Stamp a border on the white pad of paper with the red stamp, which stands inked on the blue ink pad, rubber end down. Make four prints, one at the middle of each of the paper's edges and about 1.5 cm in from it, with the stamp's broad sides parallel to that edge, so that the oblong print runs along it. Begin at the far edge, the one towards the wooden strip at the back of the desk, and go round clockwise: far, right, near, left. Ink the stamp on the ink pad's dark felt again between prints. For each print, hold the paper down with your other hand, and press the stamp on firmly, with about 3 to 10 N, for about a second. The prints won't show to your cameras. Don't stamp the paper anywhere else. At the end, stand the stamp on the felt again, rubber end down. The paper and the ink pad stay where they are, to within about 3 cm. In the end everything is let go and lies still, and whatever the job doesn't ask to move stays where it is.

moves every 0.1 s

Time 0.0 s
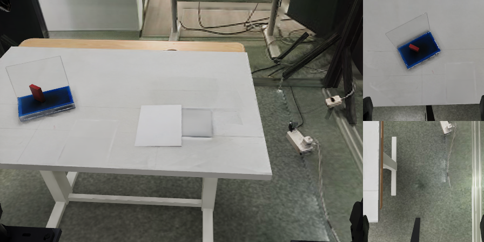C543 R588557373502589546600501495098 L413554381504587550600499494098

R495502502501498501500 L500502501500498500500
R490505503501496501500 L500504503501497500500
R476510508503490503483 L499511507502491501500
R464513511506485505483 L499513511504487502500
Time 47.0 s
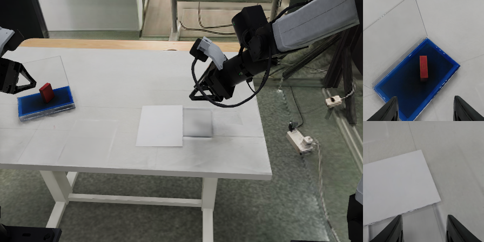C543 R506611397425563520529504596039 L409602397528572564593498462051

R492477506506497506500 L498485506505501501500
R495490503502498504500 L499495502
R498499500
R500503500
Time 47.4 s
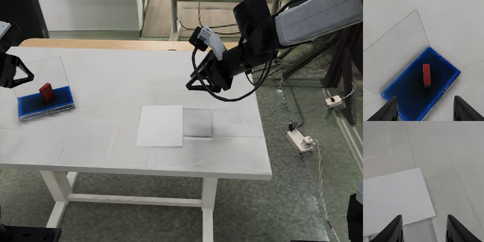C543 R504606398421558521526501597039 L409600398528570566592499462051

R501504500
R501504500
R501504500
R501504500
R500504500
R500504500
R500504500
R500504500
R500504500
R500504500
R500504500
R500503500
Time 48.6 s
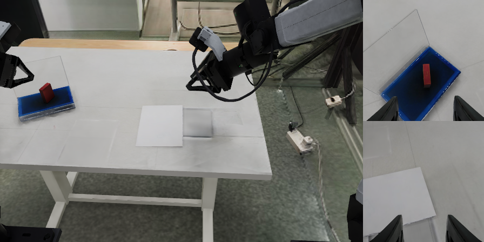C543 R504606398421558520526502597039 L409600398528570566592499462051

hold
hold
hold
hold
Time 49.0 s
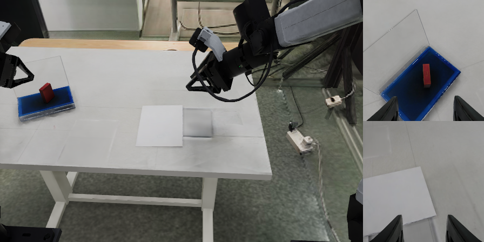C543 R504607398421558520526502596039 L409600398528570566592499462051

hold
hold
hold
hold
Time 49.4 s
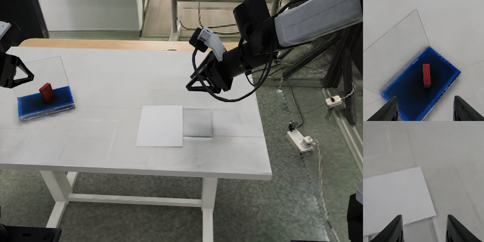C543 R504607398421558520526502596039 L409600398528570566592499462051

hold
hold
hold
hold
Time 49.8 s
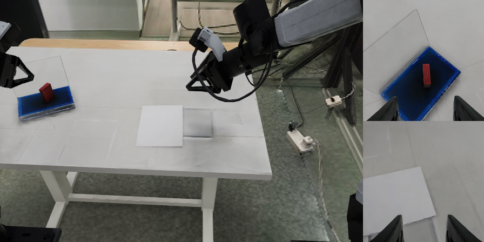C543 R504607398421558520526502596039 L409600398528570566592499462051

done
